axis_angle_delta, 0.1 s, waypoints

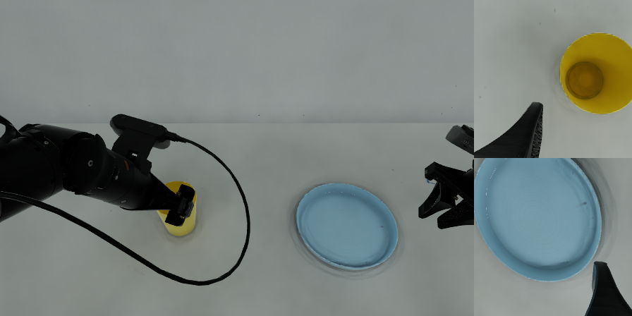R 312 -267 103, 11 34 -93, -32 -88 -36, 28. L 322 173 134, 43 -18 -88, -38 -92 0, 100. Camera 2 43 562, 69 1 -73, 1 -100 -1

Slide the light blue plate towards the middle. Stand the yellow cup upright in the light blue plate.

right position: 1.0 2.0 -4.0; rotation: -0.79 -0.52 0.33 0.6; gripper: 2.8
left position: 2.0 -1.0 -4.0; rotation: -0.40 -0.90 0.20 1.6
